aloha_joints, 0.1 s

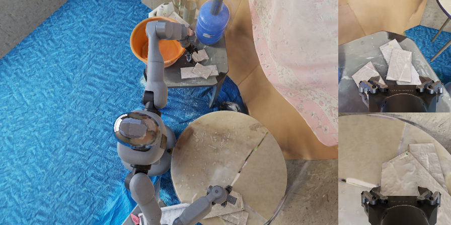R joints -14 44 -37 97 120 -26 71, 578 -255 112, 48 -12 -87, -25 -97 0, 94. L joints 49 27 61 -79 -90 -14 42, 202 714 150, 49 -10 -87, -21 -98 0, 102. Camera 133 -81 1532, -4 23 -97, 98 18 0
[0.852, 0.479, 1.065, -1.386, -1.569, -0.245, 0.727, 1.00, -0.252, 0.765, -0.654, 1.701, 2.089, -0.447, 1.245, 0.93]

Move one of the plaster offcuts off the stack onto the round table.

[0.852, 0.479, 1.065, -1.386, -1.569, -0.245, 0.727, 1.00, -0.186, 0.937, -0.685, 1.561, 2.067, -0.466, 1.261, 0.73]
